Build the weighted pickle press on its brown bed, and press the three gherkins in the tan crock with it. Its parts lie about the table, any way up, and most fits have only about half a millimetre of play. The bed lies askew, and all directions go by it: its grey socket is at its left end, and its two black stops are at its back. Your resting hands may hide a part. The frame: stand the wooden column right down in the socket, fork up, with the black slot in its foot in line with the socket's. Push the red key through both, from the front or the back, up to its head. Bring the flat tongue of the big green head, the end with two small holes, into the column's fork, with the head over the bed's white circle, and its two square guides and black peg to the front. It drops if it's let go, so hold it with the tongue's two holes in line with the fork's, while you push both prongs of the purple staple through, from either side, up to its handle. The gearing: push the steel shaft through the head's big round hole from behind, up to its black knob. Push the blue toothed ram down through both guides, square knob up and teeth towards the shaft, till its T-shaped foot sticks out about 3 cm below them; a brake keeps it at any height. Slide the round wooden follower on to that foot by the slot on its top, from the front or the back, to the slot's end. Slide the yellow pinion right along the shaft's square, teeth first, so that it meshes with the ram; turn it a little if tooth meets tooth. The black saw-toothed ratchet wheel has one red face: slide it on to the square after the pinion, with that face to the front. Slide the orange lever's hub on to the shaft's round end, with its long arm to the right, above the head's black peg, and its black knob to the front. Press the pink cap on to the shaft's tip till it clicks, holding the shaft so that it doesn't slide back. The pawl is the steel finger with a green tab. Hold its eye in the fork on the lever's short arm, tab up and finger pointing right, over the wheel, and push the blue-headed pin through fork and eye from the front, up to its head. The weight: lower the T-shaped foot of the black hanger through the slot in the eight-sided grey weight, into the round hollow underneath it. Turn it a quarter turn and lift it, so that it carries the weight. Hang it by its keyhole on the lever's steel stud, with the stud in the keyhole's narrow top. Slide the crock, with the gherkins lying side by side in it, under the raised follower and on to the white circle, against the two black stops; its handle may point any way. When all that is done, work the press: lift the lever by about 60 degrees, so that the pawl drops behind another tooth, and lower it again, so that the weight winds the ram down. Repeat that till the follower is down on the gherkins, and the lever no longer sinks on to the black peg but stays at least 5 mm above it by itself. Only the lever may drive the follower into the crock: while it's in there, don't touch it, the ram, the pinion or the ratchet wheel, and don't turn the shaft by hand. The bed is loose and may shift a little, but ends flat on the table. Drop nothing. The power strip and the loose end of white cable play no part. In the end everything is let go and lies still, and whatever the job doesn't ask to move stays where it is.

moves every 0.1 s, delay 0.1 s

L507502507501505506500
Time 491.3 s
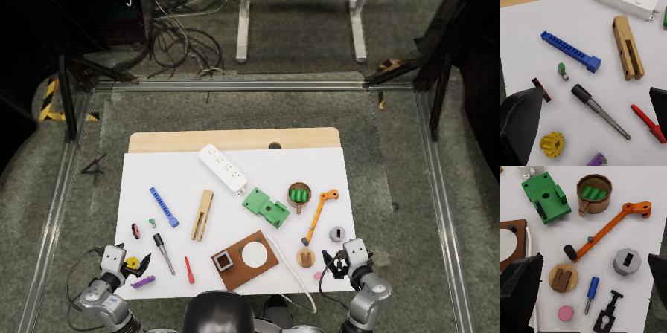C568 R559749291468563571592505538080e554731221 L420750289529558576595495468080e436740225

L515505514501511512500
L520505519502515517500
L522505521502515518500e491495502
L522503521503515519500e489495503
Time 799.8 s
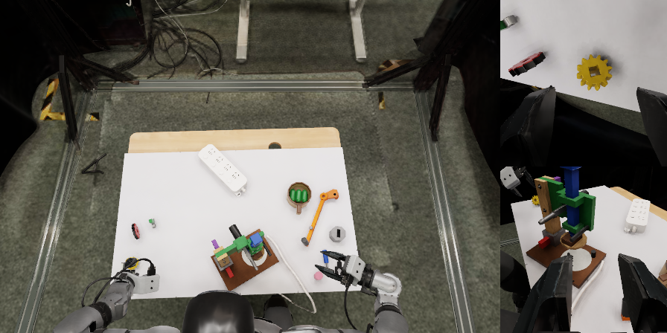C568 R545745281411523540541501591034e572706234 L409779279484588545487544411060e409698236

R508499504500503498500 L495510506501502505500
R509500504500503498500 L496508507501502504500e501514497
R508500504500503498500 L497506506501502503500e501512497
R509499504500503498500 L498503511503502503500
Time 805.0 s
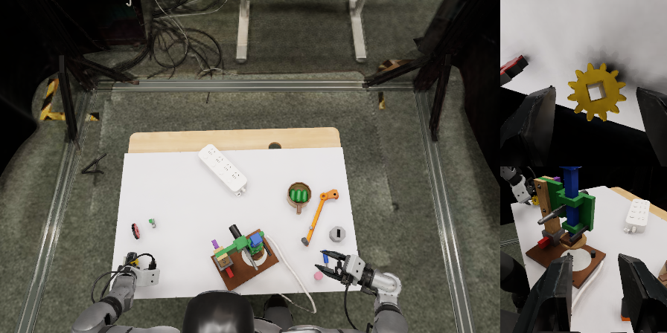C568 R545745282411523540541501591034e571706234 L404791285479585548482545412060e411712238

R508499503500503498500 L503502500499501500460
R509500504500503498500 L502501501500500500460
R509500504500503498500 L501500502501500500462
R508499503500503498500 L502500502501500500462
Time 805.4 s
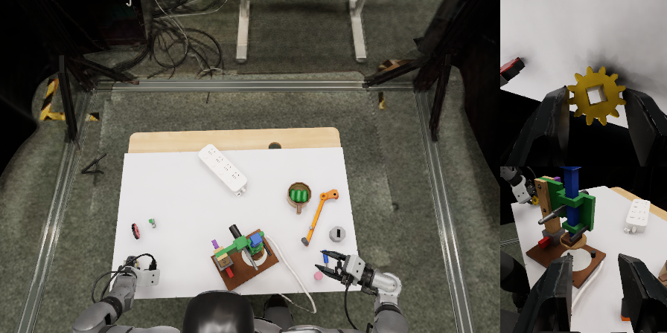C568 R545745282411523540541501591034e571706234 L404792285479586547482544412039e412712238

R506499503500503498500 L502500502500500499462
R506499503500503498500 L502500501
R505499503 L502500501
R505499502 L502500502
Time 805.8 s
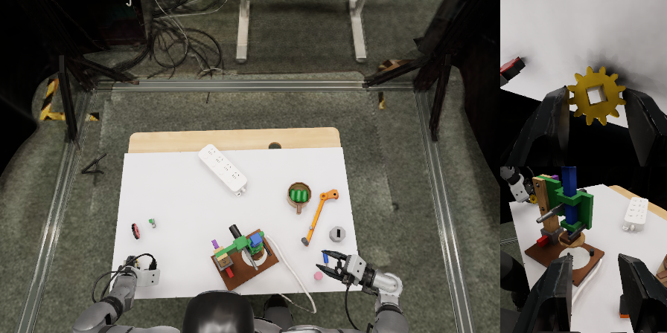C568 R546745282412524541542501591034e572706234 L404792285479586547482544412039e412713238

R505500502 L502500502
R505500502 L502500501
R505500502 L502500501
R505500502 L502500501
R505500502 L502500501
R505500502 L502500501
R505500502 L502500501
R505500502 L502500501
R505500502 L502500501
R504500502
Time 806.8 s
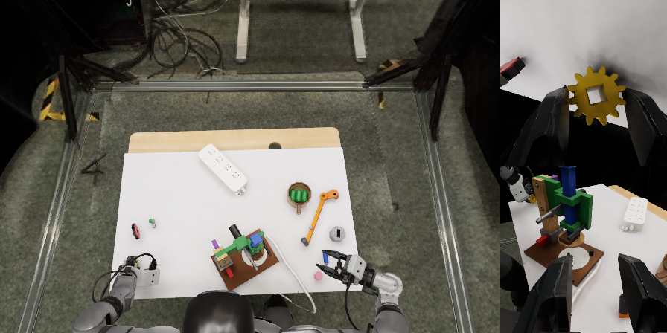C568 R546745282412524541543501591034e572706234 L404792285479586547482544412039e412713238

R503500501
R502500501
R502500501
R502500500
R502500500
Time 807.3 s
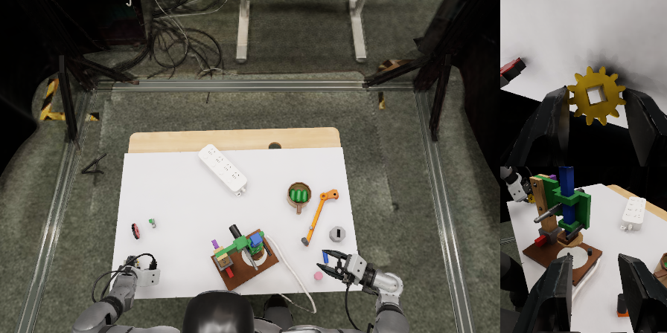C568 R546745282412525542543500590034e572706234 L404792285479586547482544412039e412713238

R502500500
hold
R502500501
hold
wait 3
